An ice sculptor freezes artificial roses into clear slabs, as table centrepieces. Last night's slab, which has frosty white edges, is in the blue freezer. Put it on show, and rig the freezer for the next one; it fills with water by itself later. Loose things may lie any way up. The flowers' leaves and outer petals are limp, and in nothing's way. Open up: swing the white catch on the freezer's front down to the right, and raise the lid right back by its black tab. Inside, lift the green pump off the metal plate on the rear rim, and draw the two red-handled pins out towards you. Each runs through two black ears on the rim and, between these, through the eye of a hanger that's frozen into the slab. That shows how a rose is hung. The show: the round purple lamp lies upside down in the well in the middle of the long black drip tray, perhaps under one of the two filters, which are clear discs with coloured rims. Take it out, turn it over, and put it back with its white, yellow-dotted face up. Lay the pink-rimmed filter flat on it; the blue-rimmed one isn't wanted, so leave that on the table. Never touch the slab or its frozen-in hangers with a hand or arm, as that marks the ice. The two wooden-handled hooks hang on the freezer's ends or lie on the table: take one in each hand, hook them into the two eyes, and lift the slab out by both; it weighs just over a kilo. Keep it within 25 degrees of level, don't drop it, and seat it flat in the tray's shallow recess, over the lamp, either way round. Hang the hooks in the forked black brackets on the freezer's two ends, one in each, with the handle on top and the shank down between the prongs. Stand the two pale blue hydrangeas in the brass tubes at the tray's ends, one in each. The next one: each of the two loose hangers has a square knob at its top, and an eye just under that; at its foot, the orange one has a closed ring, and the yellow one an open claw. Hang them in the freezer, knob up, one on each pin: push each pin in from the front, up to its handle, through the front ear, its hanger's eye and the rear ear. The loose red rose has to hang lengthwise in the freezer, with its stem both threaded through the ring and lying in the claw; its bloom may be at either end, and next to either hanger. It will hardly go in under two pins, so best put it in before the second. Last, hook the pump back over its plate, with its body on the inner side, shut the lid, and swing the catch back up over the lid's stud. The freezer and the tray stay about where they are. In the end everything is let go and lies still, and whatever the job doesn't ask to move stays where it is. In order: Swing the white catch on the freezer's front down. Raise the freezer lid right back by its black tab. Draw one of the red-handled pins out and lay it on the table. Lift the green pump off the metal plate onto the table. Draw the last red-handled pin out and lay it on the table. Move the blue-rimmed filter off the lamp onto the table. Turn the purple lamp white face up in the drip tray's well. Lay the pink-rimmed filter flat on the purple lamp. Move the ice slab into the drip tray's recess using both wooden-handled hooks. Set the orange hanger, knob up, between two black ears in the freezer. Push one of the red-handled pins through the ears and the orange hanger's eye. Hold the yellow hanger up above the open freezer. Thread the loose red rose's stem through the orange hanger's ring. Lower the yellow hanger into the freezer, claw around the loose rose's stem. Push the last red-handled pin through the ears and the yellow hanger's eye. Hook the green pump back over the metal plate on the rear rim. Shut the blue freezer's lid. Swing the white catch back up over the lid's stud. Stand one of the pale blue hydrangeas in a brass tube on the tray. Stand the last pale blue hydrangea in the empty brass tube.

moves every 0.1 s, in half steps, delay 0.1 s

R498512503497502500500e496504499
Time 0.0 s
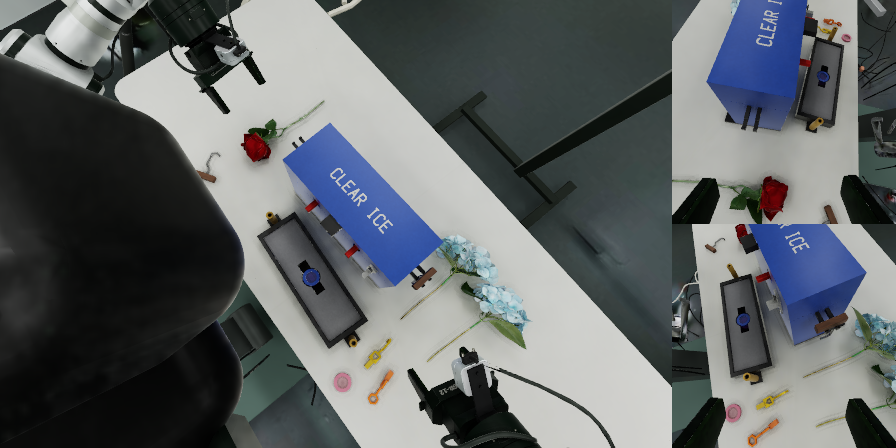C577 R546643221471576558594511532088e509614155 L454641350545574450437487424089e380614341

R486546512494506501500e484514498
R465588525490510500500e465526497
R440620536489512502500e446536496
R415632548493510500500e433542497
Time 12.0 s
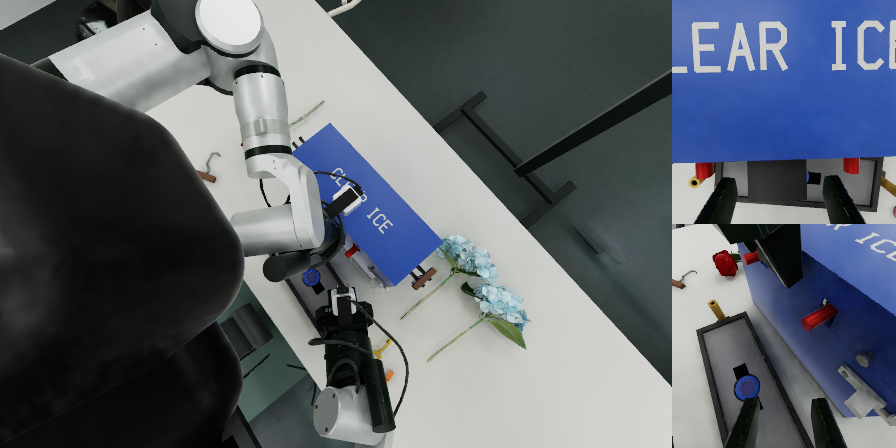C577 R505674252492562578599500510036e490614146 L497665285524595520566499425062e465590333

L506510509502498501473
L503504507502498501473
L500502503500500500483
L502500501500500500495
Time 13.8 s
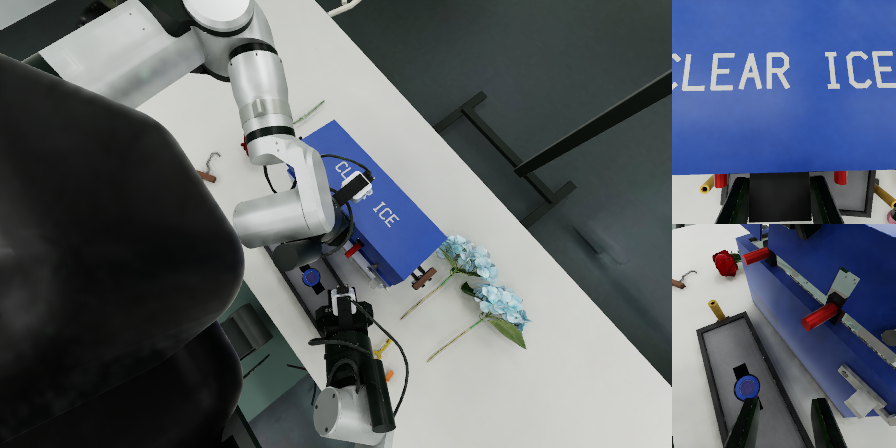C577 R505674252492562578599500510036e490614146 L501657289526594522566499425040e465584335

L514480512502498497500e502474501
L515476513502498497500
L514480512
L515480513502500497500
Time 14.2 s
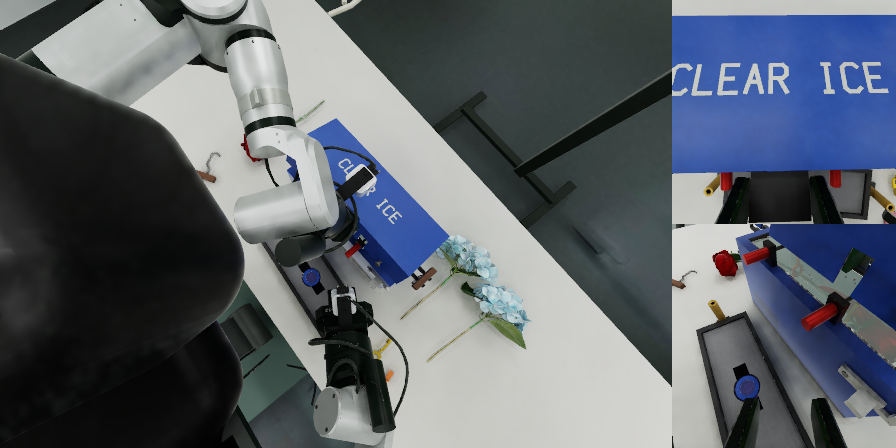C577 R505674252492562578599500510036e490614146 L504653291527593523566499425040e465579335

L517478514
L515482513502500497500
L517482514
L519478518504498498500
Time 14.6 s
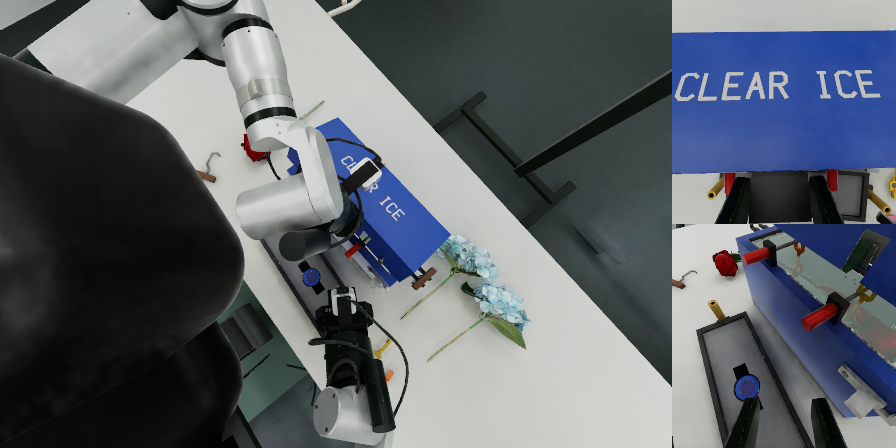C577 R505674252492562578599500510036e490614146 L506650293528593524565499424040e464577336

L516482516
L517484514503498495500
L519482518
L518482515
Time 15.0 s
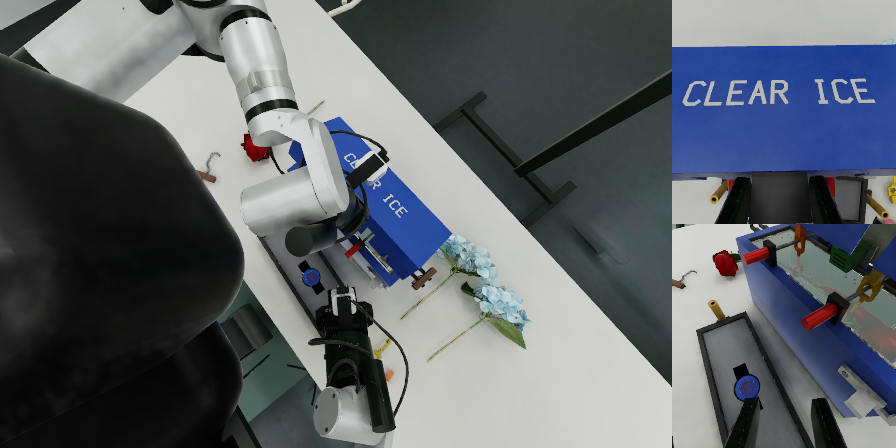C577 R505674252492562578599500510036e490614146 L508646295530592525566500425040e464575337

L517484517
L521482519502500497500
L517484517
L517486517
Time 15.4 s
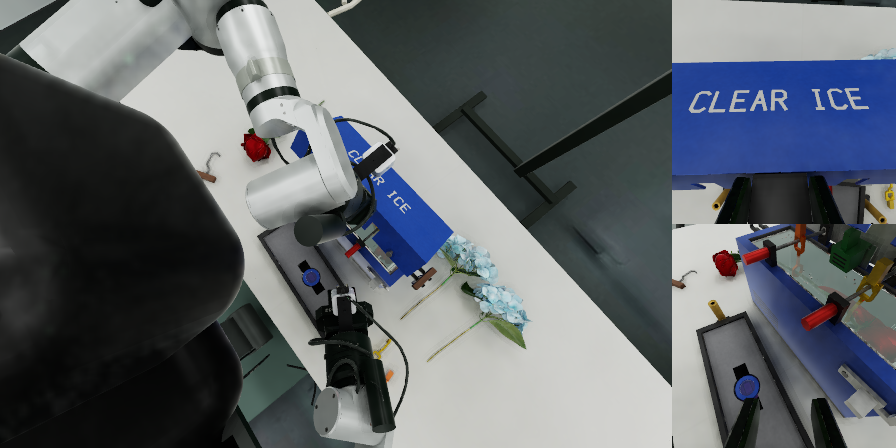C577 R505674252492562578599500510036e490614146 L511644298531592526566499425040e463574337

L521486519502498497500
L517488517
L517488517
L522486521502500497500
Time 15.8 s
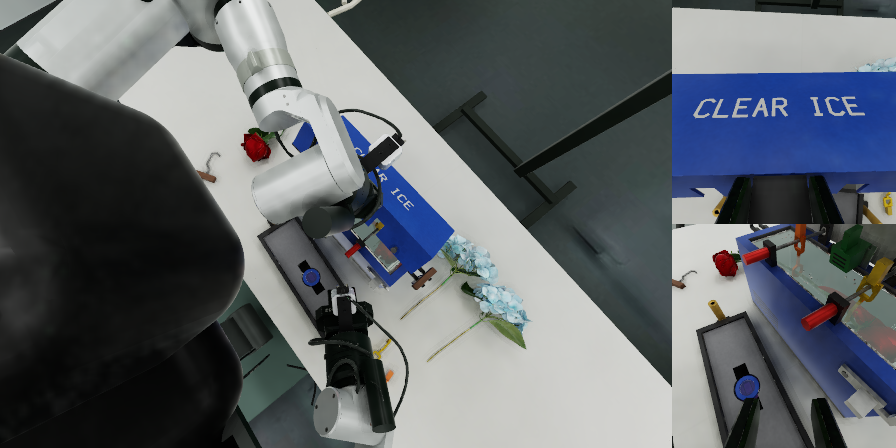C577 R505674252492562578599500510036e490614146 L514642300532591527566499425040e463572338

L519490518
L519490518502498497500
L522490521
L517492517502498497500
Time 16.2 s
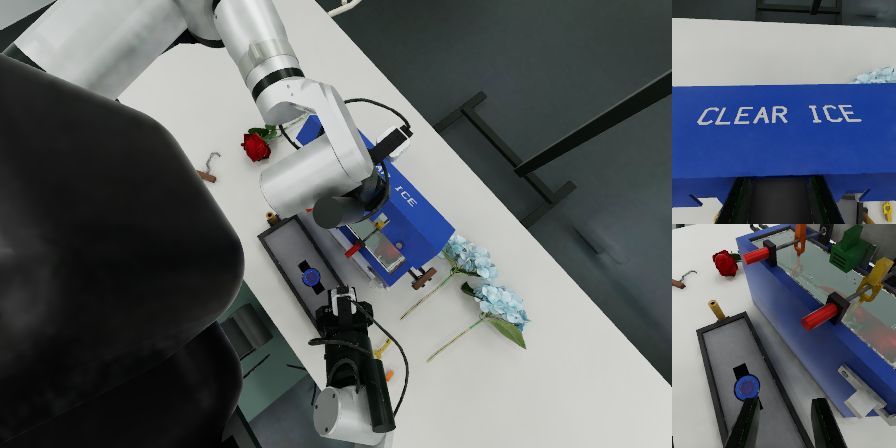C577 R505674252492562578599500510036e490614146 L518640303533590528566499425040e462571338

L517492517
L521492519504500498500
L517494517
L517494517
